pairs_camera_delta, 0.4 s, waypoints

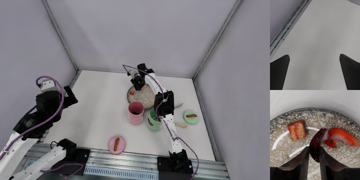R 15 -16 996, -43 28 86, 58 -63 51, 19. L -385 40 646, -34 -49 80, 93 -33 19, 89. Camera 834, 2 -62 -78

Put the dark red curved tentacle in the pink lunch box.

R: position x=-5 y=+18 z=-187 rotation rx=-4.8 ry=+10.1 rz=+5.8 grip=-19 | L: position x=+0 y=+0 z=+0 rotation rx=+0.1 ry=+0.0 rz=+0.0
